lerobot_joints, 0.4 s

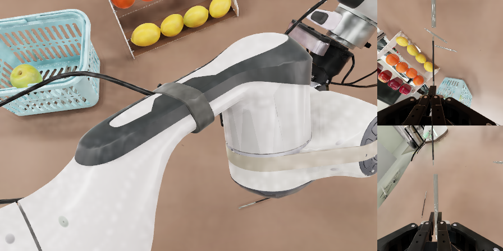R joints 15 27 16 -113 43 112 -101, 362 -117 130, -59 48 -65, 81 38 -45, 8. L joints 62 -41 -124 -95 15 102 31, 344 36 260, 56 53 -64, -83 34 -45, 2. Camera 7 -2 851, 39 14 -91, 8 -99 -12
{"right_j1.pos": 14.6, "right_j2.pos": 26.8, "right_j3.pos": 16.0, "right_j4.pos": -113.5, "right_j5.pos": 43.3, "right_j6.pos": 112.2, "right_j7.pos": -100.7, "right_grip.pos": 9, "left_j1.pos": 62.4, "left_j2.pos": -40.7, "left_j3.pos": -124.5, "left_j4.pos": -95.0, "left_j5.pos": 15.5, "left_j6.pos": 102.3, "left_j7.pos": 31.3, "left_grip.pos": 2}

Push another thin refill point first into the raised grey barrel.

{"right_j1.pos": 14.6, "right_j2.pos": 26.8, "right_j3.pos": 16.0, "right_j4.pos": -113.5, "right_j5.pos": 43.3, "right_j6.pos": 112.2, "right_j7.pos": -100.7, "right_grip.pos": 0, "left_j1.pos": 62.1, "left_j2.pos": -40.2, "left_j3.pos": -124.4, "left_j4.pos": -95.6, "left_j5.pos": 15.5, "left_j6.pos": 102.6, "left_j7.pos": 31.1, "left_grip.pos": 1}
